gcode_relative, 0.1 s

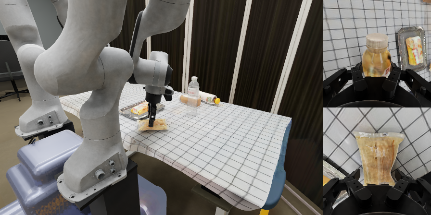R 292 -183 33, -11 11 -99, -69 -72 0, 85. L 432 246 135, 11 -33 -94, -18 -93 31, 61. Camera -227 -675 411, 72 58 -39, 63 -78 0

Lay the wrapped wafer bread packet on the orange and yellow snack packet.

T1 G91 G1 X0.1 Y-0.1 Z-2.1
T2 G91 G1 X4.8 Y2.2 Z1.3 A-1.4 B-2.9 C-2.2 S37.8
